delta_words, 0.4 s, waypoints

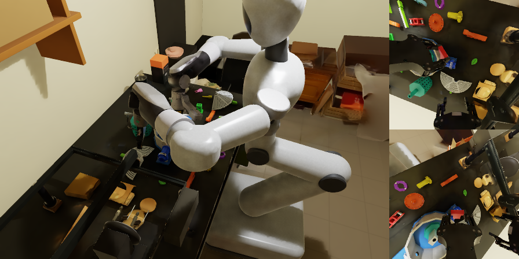R -86 814 787, -8 88 -47, -77 -35 -53, 39. L -230 786 749, -17 97 19, -8 17 -98, 57. Camera 976, 0 69 72, 100 0 0

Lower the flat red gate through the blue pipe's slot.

R left 26 up 16 away 2 tipnear 18 cw 18 tipright 14 close 39 L right 0 open 1
